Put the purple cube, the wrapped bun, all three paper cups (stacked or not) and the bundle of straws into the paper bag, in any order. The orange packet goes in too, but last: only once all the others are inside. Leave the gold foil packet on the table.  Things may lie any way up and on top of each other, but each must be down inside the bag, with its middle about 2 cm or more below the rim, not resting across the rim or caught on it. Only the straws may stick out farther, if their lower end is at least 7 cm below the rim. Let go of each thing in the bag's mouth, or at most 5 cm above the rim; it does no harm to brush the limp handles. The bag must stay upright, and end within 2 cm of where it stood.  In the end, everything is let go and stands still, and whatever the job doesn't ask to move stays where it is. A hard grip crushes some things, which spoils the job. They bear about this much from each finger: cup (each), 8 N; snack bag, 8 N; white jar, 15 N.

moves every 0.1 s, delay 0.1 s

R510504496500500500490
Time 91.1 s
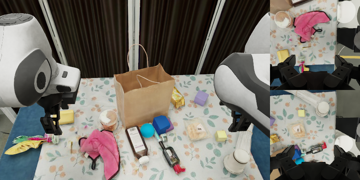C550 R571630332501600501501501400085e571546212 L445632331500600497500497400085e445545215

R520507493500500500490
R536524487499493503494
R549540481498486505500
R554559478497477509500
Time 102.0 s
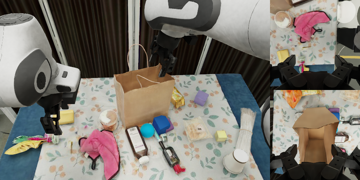C550 R522632387477597493533502406075e564542277 L445632331500600497500497400085e445545215

R548495454498498499500
R563500435498497499500
R573509422499495499500
R577517414500494498500
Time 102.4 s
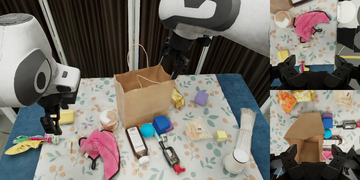C550 R534631381476597492535500406075e567540271 L445632331500600497500497400085e445545215

R576525412500492498500
R572531413501491498500
R568537417502490498500
R566541420502490498500
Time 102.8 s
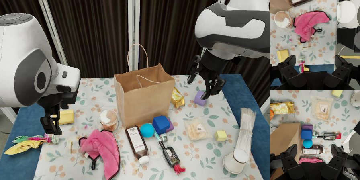C550 R558638362477597488541499409075e574538255 L445632331500600497500497400085e445545215

R564546423502490499500
R562548425502490499500
R559553428502490499500
R556556431502490499500
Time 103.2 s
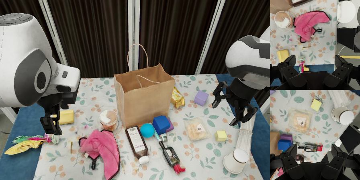C550 R580651343478597486549499413075e578538245 L445632331500600497500497400085e445545215

R547558439502491499500
R539558446502493499500
R524551460501494499500
R514546472500496498500
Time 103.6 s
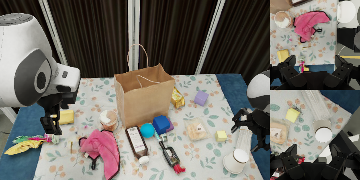C550 R597666328478597487554501416075e580538243 L445632331500600497500497400085e445545215

R505532483500496498500
R501520489499497498500
R499511492499497499500
R498506493
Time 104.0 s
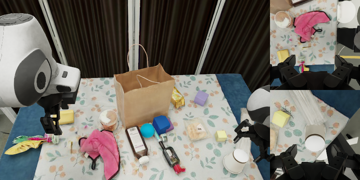C550 R600675324479597487555501417075e580538247 L445632331500600497500497400085e445545215

R497505494
R497504494
R497504494
R497504495
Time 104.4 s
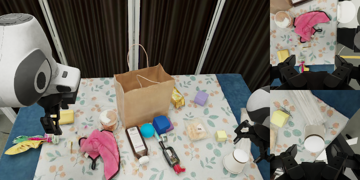C550 R600675324479597486556500417075e580538247 L445632331500600497500497400085e445545215

R498502497
R498500498
hold
hold
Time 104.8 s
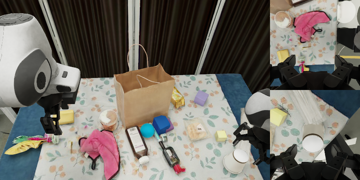C550 R599677322480597486557500418075e581538247 L445632331500600497500497400085e445545215

R500498501
R499498501
R499498501
hold
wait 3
